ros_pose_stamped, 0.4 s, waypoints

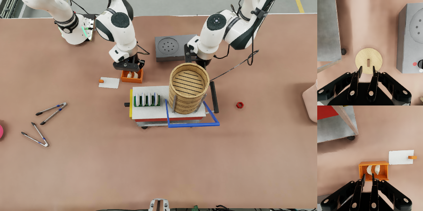R 296 -129 83, 0 0 -100, -12 -99 0, 27. L 323 227 92, 0 0 -100, -100 -2 0, 40. Camera 829 27 933, -35 -2 -94, 0 100 -2
right_pose: {position: {x: 0.2958, y: -0.1290, z: 0.0829}, orientation: {x: 0.998, y: -0.059, z: -0.001, w: 0.002}}
right_gripper: {position: 0.0266}
left_pose: {position: {x: 0.3234, y: 0.2274, z: 0.0923}, orientation: {x: -0.715, y: 0.699, z: 0.000, w: 0.000}}
left_gripper: {position: 0.0397}

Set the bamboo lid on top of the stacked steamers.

right_pose: {position: {x: 0.2959, y: -0.1291, z: 0.0830}, orientation: {x: 0.998, y: -0.059, z: -0.001, w: 0.002}}
right_gripper: {position: 0.0269}
left_pose: {position: {x: 0.3231, y: 0.2265, z: 0.0403}, orientation: {x: -0.716, y: 0.698, z: 0.002, w: -0.003}}
left_gripper: {position: 0.0399}
